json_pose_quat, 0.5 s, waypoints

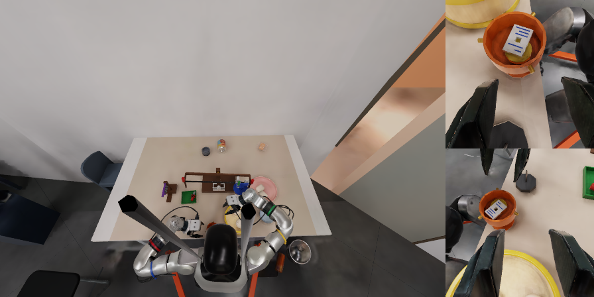R 238 -7 165, -26 75 -61, 94 33 0, 38. L 148 116 90, 0 -72 -70, -100 4 -4, 53. Camera -71 -6 1077, 63 2 -78, 3 -100 0
{"right": {"position": [0.238, -0.007, 0.165], "rotation": [0.357, -0.519, -0.734, -0.255], "gripper": 0.038}, "left": {"position": [0.148, 0.116, 0.090], "rotation": [0.266, 0.633, -0.669, 0.285], "gripper": 0.053}}

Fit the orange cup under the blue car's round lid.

{"right": {"rotation": [0.357, -0.519, -0.733, -0.255]}, "left": {"position": [0.147, 0.103, 0.082], "rotation": [0.285, 0.697, -0.502, 0.425], "gripper": 0.075}}
